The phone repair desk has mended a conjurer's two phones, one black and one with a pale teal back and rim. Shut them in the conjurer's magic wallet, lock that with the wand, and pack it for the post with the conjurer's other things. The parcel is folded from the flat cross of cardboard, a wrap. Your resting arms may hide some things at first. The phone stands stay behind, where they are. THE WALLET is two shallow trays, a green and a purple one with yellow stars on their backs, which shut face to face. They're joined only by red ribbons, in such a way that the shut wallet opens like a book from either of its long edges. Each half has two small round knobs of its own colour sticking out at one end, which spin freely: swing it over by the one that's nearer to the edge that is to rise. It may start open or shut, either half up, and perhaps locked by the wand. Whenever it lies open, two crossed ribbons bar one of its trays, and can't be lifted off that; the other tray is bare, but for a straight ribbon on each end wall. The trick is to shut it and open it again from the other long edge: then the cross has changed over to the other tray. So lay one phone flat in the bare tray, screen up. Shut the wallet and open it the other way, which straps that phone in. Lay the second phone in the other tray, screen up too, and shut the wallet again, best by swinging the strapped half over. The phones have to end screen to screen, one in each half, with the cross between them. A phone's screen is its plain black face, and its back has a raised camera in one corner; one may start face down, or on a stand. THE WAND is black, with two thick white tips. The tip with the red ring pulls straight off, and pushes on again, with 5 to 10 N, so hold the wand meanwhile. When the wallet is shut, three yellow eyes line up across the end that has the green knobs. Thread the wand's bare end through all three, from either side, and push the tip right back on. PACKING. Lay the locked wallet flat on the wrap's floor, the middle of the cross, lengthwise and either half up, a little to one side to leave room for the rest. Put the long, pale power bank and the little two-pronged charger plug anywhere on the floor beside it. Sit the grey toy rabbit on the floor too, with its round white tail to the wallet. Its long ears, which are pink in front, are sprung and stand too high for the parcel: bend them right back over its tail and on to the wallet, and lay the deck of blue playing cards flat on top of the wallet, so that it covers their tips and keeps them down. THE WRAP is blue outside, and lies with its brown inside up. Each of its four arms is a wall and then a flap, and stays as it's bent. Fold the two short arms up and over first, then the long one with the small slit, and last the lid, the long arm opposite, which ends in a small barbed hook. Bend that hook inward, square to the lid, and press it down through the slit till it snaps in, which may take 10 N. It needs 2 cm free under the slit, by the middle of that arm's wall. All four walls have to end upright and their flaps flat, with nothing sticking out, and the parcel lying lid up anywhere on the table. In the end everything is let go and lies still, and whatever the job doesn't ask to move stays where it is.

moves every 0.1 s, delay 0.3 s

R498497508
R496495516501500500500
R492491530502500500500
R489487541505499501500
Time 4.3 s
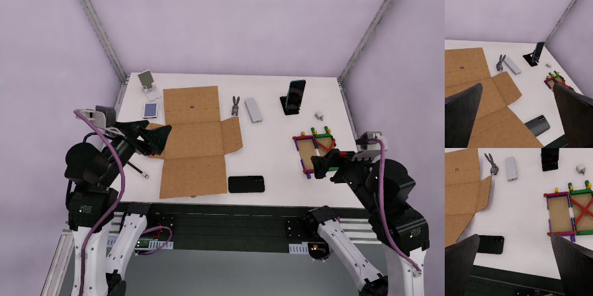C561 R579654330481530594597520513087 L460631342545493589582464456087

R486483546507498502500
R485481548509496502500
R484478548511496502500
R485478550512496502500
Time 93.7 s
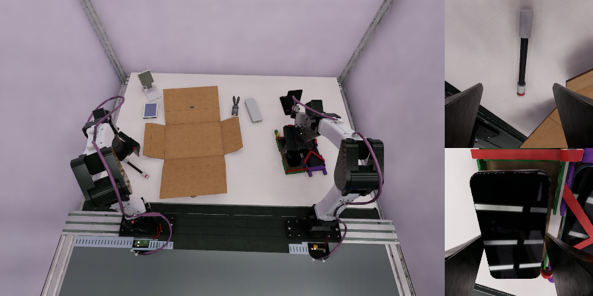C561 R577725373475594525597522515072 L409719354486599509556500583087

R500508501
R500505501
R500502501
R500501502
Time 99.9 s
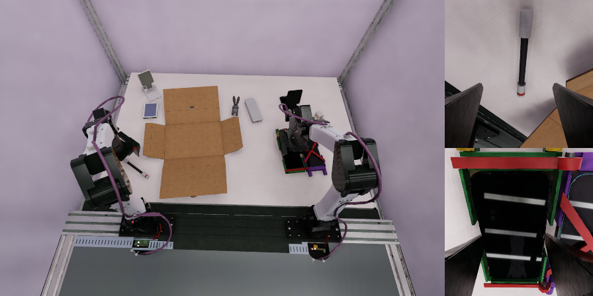C561 R579731375495594533599501514072 L409719354486599509556500583087

R501501497
R501501497
R501501497499500499514 L500504502500501500492
R501501497499500500512 L501507504500501500492
R502498497499500500511 L501515506500502500460
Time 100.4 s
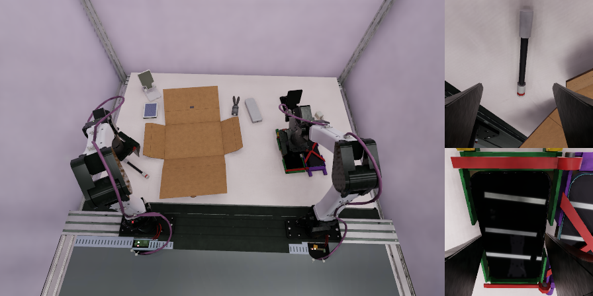C561 R579731375495594533599500514072 L409719354486599509556500583087

R502495497 L501522507500502500464
R502487497 L501525506500502500472
R501479497 L500525506
R506469496 L499521506
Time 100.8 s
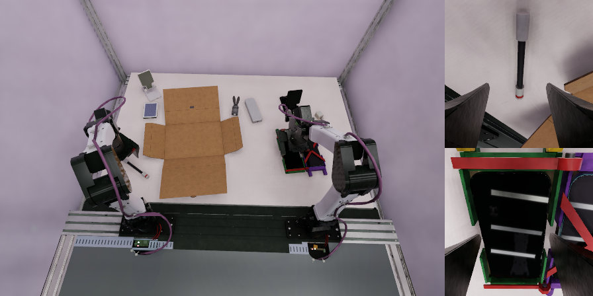C561 R579731375495594533599500514083 L409720355486599509556500583070

R510461497 L498518505
R522462491499501499500 L498514504
R533468484 L499510503
R533479481496501499500 L499507502
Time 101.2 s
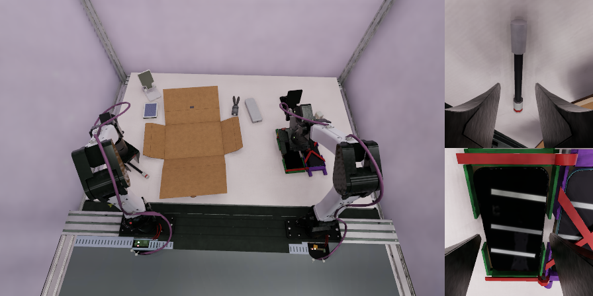C561 R579727374495594534599500514083 L410729355487599508558501582042

R534487476495499500494 L500504501
R533493473495498501494 L500503500
R536496470496497501495 L500503499
R527499472495497502500 L501503499
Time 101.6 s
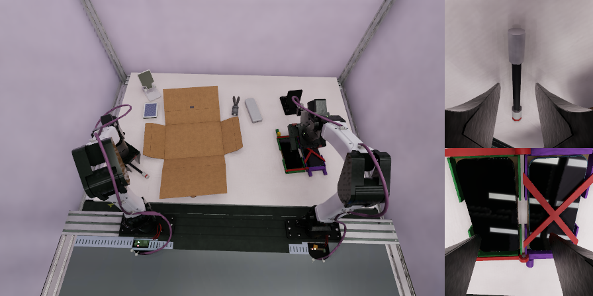C561 R588719373498593536599498510083 L409731356486599509558500582042

R524502469495496502500 L501503498
R521503469495496502500 L501503498
R522504466496496503500 L501503498
R521502469496497503500 L501503498
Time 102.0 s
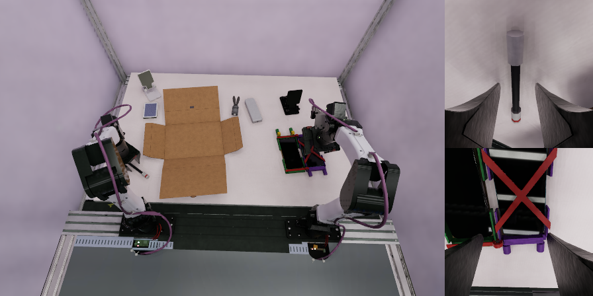C561 R599716367500593537600497508078 L409731357486599510558500582042

R516503474497497503500 L501502498
R508506477497496503500 L501502498
R505508478496496503500 L501502498
R502507481497496504500 L501502498
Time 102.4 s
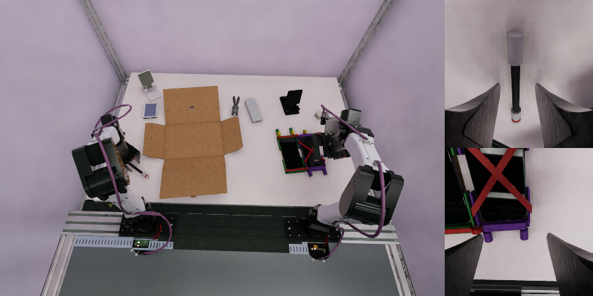C561 R608716360500593536600497508078 L409731357486599510558500582042

R503504485498497504500 L501502498
R502504486498498504500 L501502499
R499504488498498504500
R498506489498498503500
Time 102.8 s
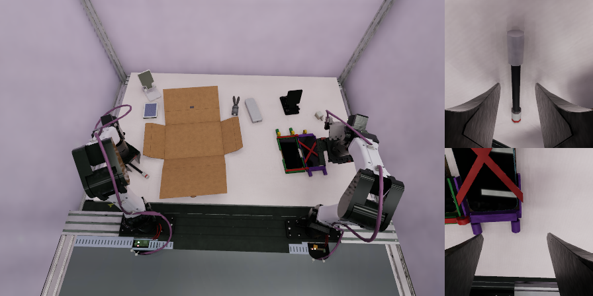C561 R611718356500593536599497510078 L409732356486599509558500582042

R497508490498498504500
R498508492498498503500
R498505495499498503500
R497503497499498503500
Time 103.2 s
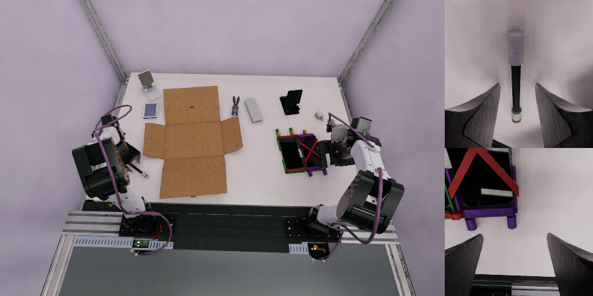C561 R612719354499594535599497510078 L409732356486599509558500582042

R497502497499499503500
R496502497499499504500
R496502496499499504500
R496502496499499504500
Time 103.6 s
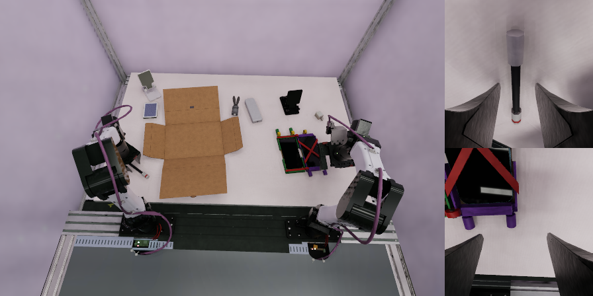C561 R612720353499594535599497511078 L409732356486599509558500582042

R497502496499499503500
R496502496499499503500
R496502496499499503500
R496502496499499503500
R496501497499499503500
R497501497499499503500
R496501497499499503500
R496501497499499503500
R497501497499499503500
R497501496499499503500
R497501496499499503500
R496501496499499503500
R496501497499500503500
R496501496499500503500
R496501496498500504500
R497501496498500503500
R496501496498499503500
R496501496498499503500
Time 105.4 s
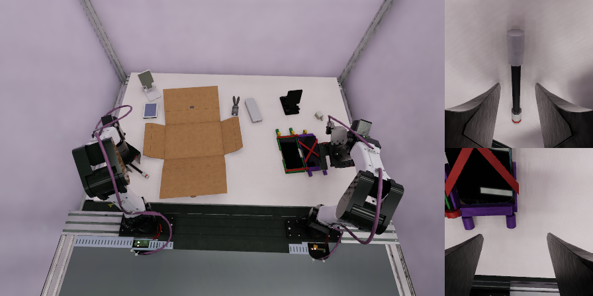C561 R612720353499594535599497511078 L409732356486599509558500582042

R496501496498500503500
R496504496498500504493 L500500500500500500460
R495507497498499504493 L500500500500500500460
R495514497498499503464 L500494500500500500471
R493520496498499504468 L500489500500500500492
R494524496498499504474 L501475501500499499492
R495524497498499504495 L501461503501499499492
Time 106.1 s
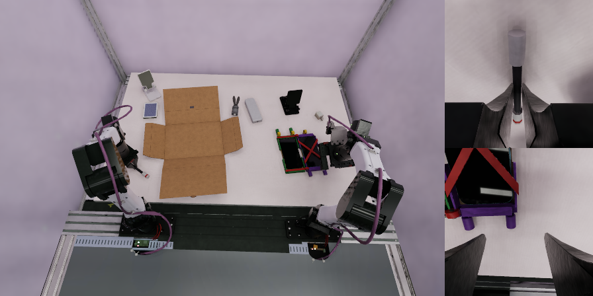C561 R612721353499593536599497511067 L409732356486599509558500582009

R496521499499499503500 L505450514502496500492
R497517500499499503500 L510445523504493500492
R497513500499499503500 L514452522503492499492
R497511500499499503500 L520461521501488498492
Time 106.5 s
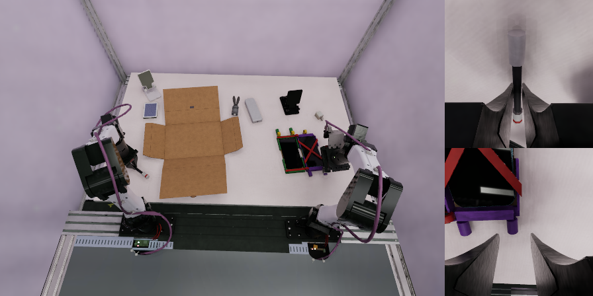C561 R612726352499594535599497511037 L410729356487599507558502582009

R496510499498499504500 L522467521499485497492
R495510497498499504500 L526469525498483497492
R495508497497499504500 L520475520499486498492
R495507496497499504500 L522478520499484498492
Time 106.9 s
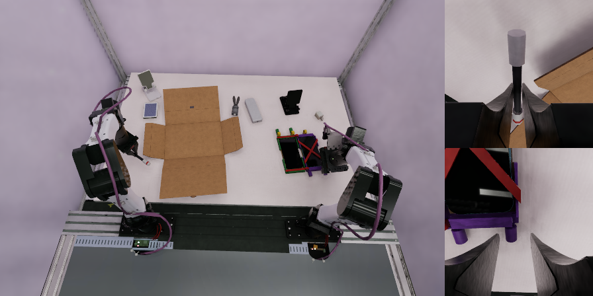C561 R612729352499593536599496511037 L414716364487599511555498583009

R495506496497499504500 L524479519499483499492
R495506496497499504500 L528478526499481499492
R495506496497499504500 L523481522500485499492
R495506496497499504500 L524486520500484499492
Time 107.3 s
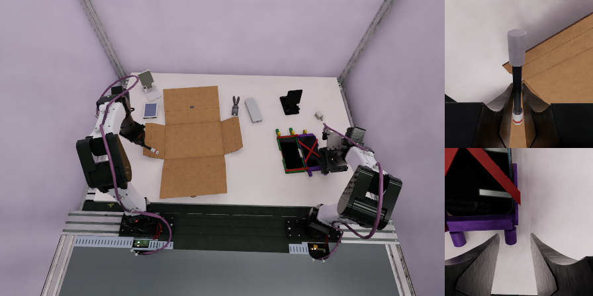C561 R612730353499593536599496511037 L421711371488599510549497587009

R495506496497499504500 L526490519499482500492
R495505496497500504500 L531492523499481500492
R496503497498500503500 L527492520500484500492
R497501497 L527496517500484500492
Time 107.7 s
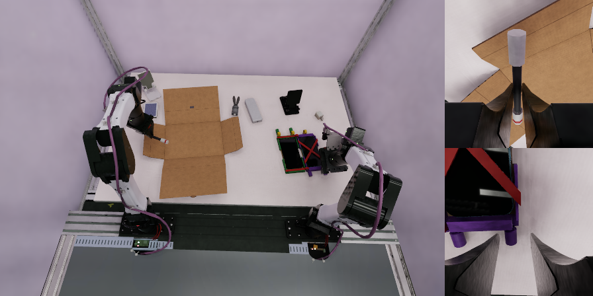C561 R612730353499593536599497511037 L429708379488599508539497592009

R498500497 L527499515500483501492
R498500497 L531502520500481501492
R498500497 L526501517500485501492
R498500497 L528504515500485501492
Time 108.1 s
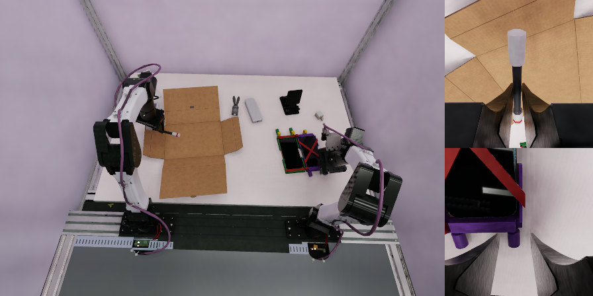C561 R611731352497594535599499512037 L439708386488599506529498596009

R498500497 L526506513500484502492
R498500497 L528508514500483502492
R498500497 L525507512500485502492
R499500497 L522507509501487502492
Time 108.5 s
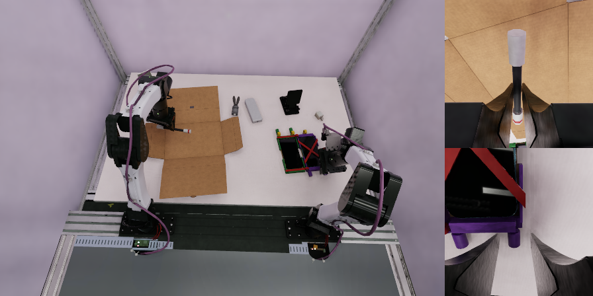C561 R611731352497594535599499512037 L450713391487599503517499598009

R499500497 L515505507501488502491
R499500497 L511504508502489502492
R499500498 L510503509502490502492
R499500498 L509502510502491502492
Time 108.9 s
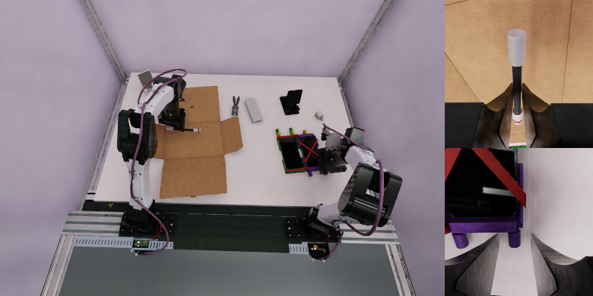C561 R611731352496594535599499512037 L459718394485599500509501600009

R499500498 L508499510503493501492
L506496510503494501492
L504497508503495501492
L503498508503495501492
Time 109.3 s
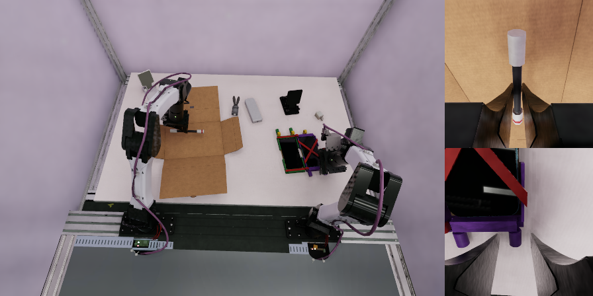C561 R611731352496594534599500512037 L462722394484599498502502600009

L503500507503495501492
L503500506502496501492
L501499505502496501492
L499498503501497501492
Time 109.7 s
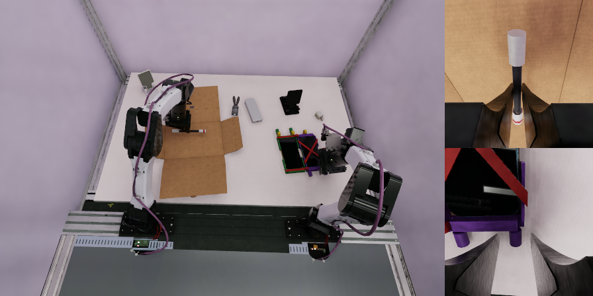C561 R611731352496594534599500512037 L464723395484599499500501600009

L498497503501497501492
L498496502501497501491
L498496502500497501492
L498496501500497501492
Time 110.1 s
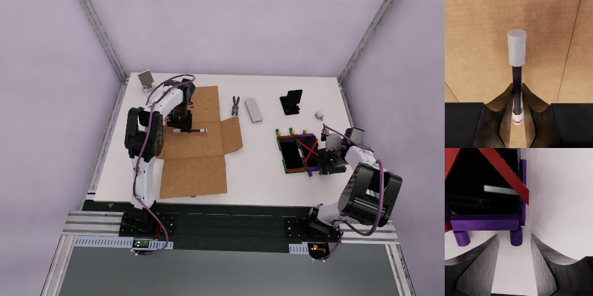C561 R611731351496594534599500512037 L465724396484599500499500600009

L498496501500497501492
L498496501500497501492
L498495501500497501492
L498495501500497501492
L498495501500497501492
L498495501500497501491
L498495501500497501492
L498495501
L498496501
L499497500
L499499499
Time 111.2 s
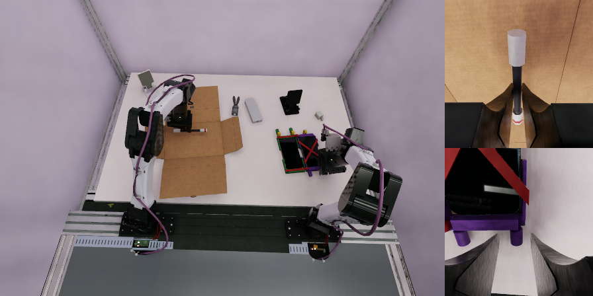C561 R611731351496594533599500512037 L465724397484599500497500600009

hold
hold
hold
hold
